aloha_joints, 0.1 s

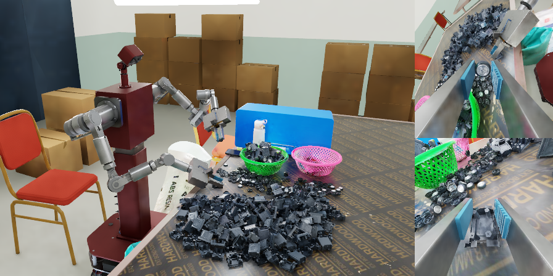R joints -65 80 48 -95 5 48 39, 537 -59 34, 77 42 -48, 31 -91 -28, 31. L joints -131 -74 133 -115 -47 74 36, 483 98 206, 39 -71 -58, -86 -6 -51, 23. Camera 1034 -1616 863, -32 88 -34, 94 34 0
[-2.289, -1.286, 2.319, -2.013, -0.828, 1.286, 0.632, 0.31, -1.141, 1.404, 0.841, -1.661, 0.083, 0.836, 0.689, 0.42]

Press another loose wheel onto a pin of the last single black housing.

[-2.289, -1.286, 2.319, -2.013, -0.828, 1.286, 0.632, 0.00, -1.141, 1.404, 0.839, -1.652, 0.083, 0.831, 0.686, 0.00]
